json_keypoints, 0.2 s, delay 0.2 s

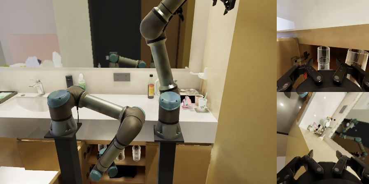R 276 -603 1254, 70 -11 -71, 63 55 54, 88. L 333 174 156, 90 41 -17, 41 -91 -1, 88. Camera -884 -186 1156, 94 5 -35, 5 -100 0
{"right": {"points": [192.3, -589.3, 1339.1, 242.1, -632.6, 1225.4, 310.4, -573.3, 1283.6]}, "left": {"points": [225.4, 124.8, 176.7, 355.2, 124.6, 155.6, 310.9, 222.6, 156.4]}}

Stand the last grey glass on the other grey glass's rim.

{"right": {"points": [192.1, -589.4, 1338.9, 242.0, -632.7, 1225.2, 310.2, -573.3, 1283.4]}, "left": {"points": [213.9, 119.0, 185.2, 343.8, 118.7, 164.3, 299.5, 216.8, 165.1]}}
